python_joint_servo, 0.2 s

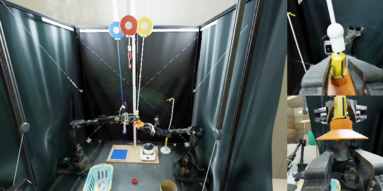R joints -30 -20 43 -45 -68 46, 39 -75 445, -29 85 44, 95 32 2, 29. L joints -3 -8 -4 61 17 -60, 34 -58 529, 21 -98 5, -98 -21 -1, 20. Camera -999 -168 1026, 96 6 -28, 6 -100 1
right.servo_j([-0.524, -0.355, 0.754, -0.788, -1.195, 0.811])
right.gripper.move(0.029)
left.servo_j([-0.053, -0.138, -0.072, 1.071, 0.291, -1.041])
left.gripper.move(0.020)

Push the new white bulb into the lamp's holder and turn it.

right.servo_j([-0.521, -0.324, 0.774, -0.763, -1.221, 0.793])
right.gripper.move(0.000)
left.servo_j([-0.038, -0.128, -0.060, 1.075, 0.282, -1.054])
left.gripper.move(0.000)
